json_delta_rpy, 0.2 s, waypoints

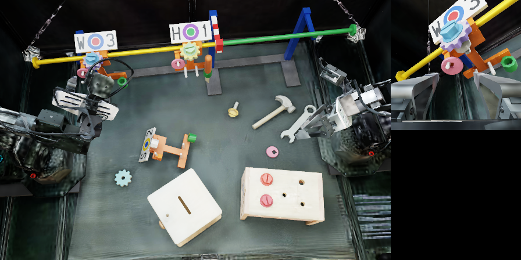R -29 -243 262, -8 78 -62, -55 49 68, 64. L 148 297 255, 92 14 -36, -10 -81 -58, 50. Camera -309 23 1003, 37 -1 -93, -6 -100 -2

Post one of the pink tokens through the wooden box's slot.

{"right": {"position": {"x": -0.3, "y": 3.0, "z": -1.7}, "rotation": {"roll": -0.3, "pitch": -0.4, "yaw": 0.4}}, "left": {"position": {"x": 6.0, "y": 2.7, "z": 0.9}, "rotation": {"roll": -1.0, "pitch": -0.9, "yaw": 0.8}}}
